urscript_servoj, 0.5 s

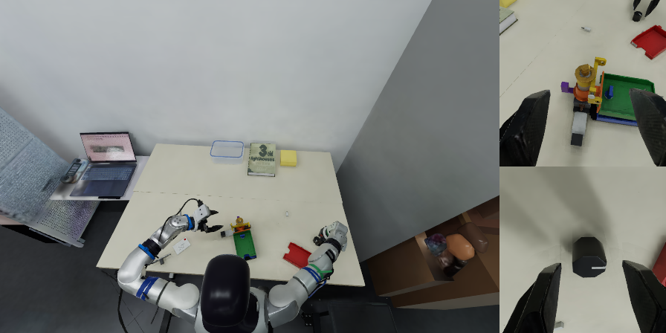R joints -71 -62 125 76 -106 17 -74, 291 -361 34, 11 22 -97, -85 52 2, 44. L joints -85 92 -73 -15 -84 21 -35, 302 91 219, 36 -79 -50, -91 -41 0, 59. Camera -48 -63 1021, 62 3 -79, 2 -100 -2
servoj([-1.2417, -1.0811, 2.1782, 1.3243, -1.8500, 0.2960, -1.2967]) # right
rq_move(117) # right
servoj([-1.4799, 1.6001, -1.2720, -0.2688, -1.4694, 0.3691, -0.6155]) # left
rq_move(70) # left

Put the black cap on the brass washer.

servoj([-1.1667, -1.0107, 2.1430, 1.4476, -1.8126, 0.3099, -1.3240]) # right
rq_move(121) # right
rq_move(67) # left
